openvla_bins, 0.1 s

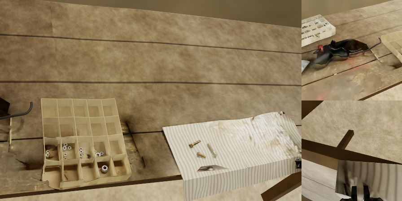R 520 207 1146, 5 6 100, -99 10 4, 9. L -468 190 484, -10 -29 95, 94 30 19, 70. Camera 849, 32 -58 -75

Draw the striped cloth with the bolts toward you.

130 126 131 129 128 124 0 128 128 128 128 128 128 255
